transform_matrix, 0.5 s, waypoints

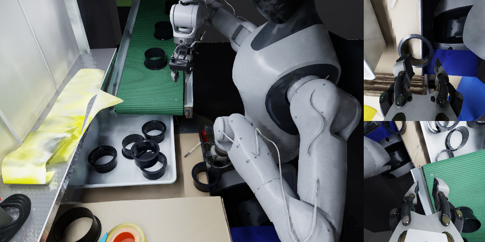R 294 -182 341, 10 21 -97, 92 -38 1, 35. L 192 89 123, 5 -26 -96, -100 6 -6, 51. Camera 402 628 818, -10 -75 -65, -99 14 0
right matrix: 0.369 0.924 0.097 0.294 0.900 -0.382 0.212 -0.182 0.233 0.009 -0.973 0.341; gripper: 0.035
left matrix: -0.078 -0.996 0.045 0.192 -0.963 0.064 -0.262 0.089 0.258 -0.064 -0.964 0.123; gripper: 0.051

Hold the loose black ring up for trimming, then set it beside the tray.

right matrix: 0.347 0.934 0.079 0.289 0.913 -0.356 0.197 -0.177 0.212 0.004 -0.977 0.339
left matrix: -0.095 -0.995 0.029 0.181 -0.964 0.084 -0.253 0.082 0.249 -0.052 -0.967 0.109; gripper: 0.050
